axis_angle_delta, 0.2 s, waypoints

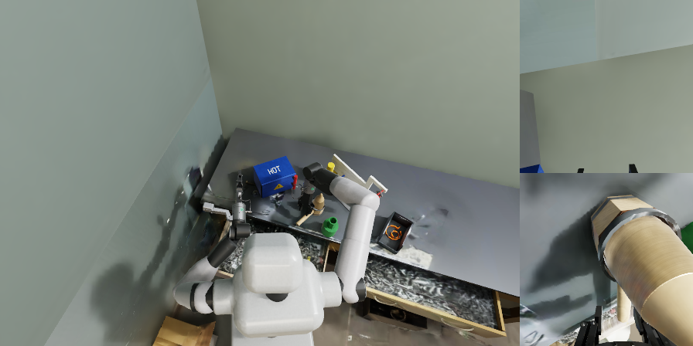R 441 -196 75, -33 11 -94, -79 -57 21, 38. L 524 116 301, 100 -4 8, -8 -15 98, 57. Camera -161 42 1340, 56 -2 -83, -6 -100 -2

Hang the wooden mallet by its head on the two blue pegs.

right position: 0.2 -1.6 0.1; rotation: -0.84 -0.14 0.52 5.8
left position: 0.0 0.0 0.0; gripper: 5.8
